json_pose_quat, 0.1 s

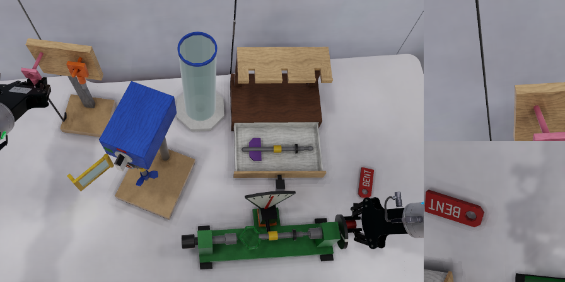R 304 -247 55, 19 49 -85, -98 3 -21, 16. L 577 307 203, 78 -19 -60, -24 -97 0, 14. Camera 133 33 914, 39 -4 -92, -9 -100 0
{"right": {"position": [0.304, -0.247, 0.055], "rotation": [0.253, -0.688, 0.671, 0.107], "gripper": 0.016}, "left": {"position": [0.577, 0.307, 0.203], "rotation": [0.054, 0.887, -0.107, 0.445], "gripper": 0.014}}

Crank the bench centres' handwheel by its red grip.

{"right": {"position": [0.295, -0.246, 0.050], "rotation": [0.254, -0.687, 0.672, 0.109], "gripper": 0.010}, "left": {"position": [0.577, 0.307, 0.202], "gripper": 0.000}}
